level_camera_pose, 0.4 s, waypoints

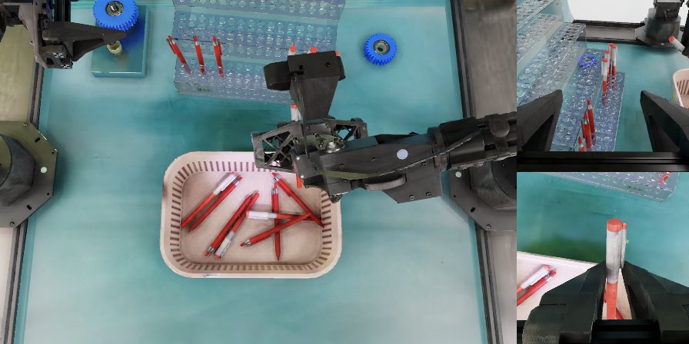R 73 608 193, -9 88 47, 99 2 15, 11. L -187 524 342, 99 13 9, 9 -1 -100, 62. Camera 793, 2 98 21, 100 -2 0
R518652298491588547599502515011 L453631335599513509509499400062

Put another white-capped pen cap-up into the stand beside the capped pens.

R521646319479532592598502521000 L453631335599513509509499400064
